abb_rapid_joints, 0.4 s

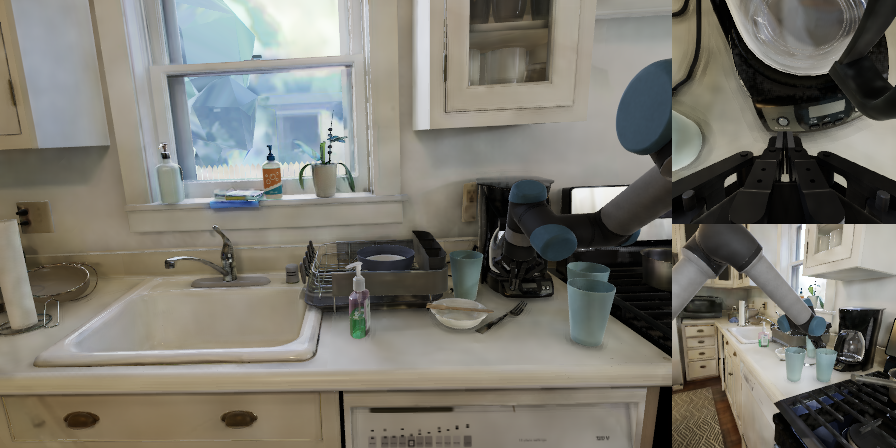R joints -206 -51 89 -153 -98 16, 732 -253 61, 31 -31 -90, -70 -71 1, 1. Camera 50 672 464, 85 -48 -21, -50 -87 -4
MoveAbsJ [-206.5,-51.1,89.1,-152.7,-98.0,16.1], vmax, fine, tool0;
g_MoveTo 1.3;

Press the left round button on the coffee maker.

MoveAbsJ [-205.4,-64.5,94.2,-144.5,-98.4,17.1], vmax, fine, tool0;
g_MoveTo 0.3;
